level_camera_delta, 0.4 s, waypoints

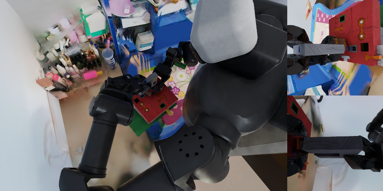R 26 871 341, -56 0 -83, -83 0 56, 37. L 18 768 348, 55 70 45, -63 -1 78, 22. Camera 1000, 0 94 34, 100 0 0

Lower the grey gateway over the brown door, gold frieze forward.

R500500500500500500463 L500524499500500499478
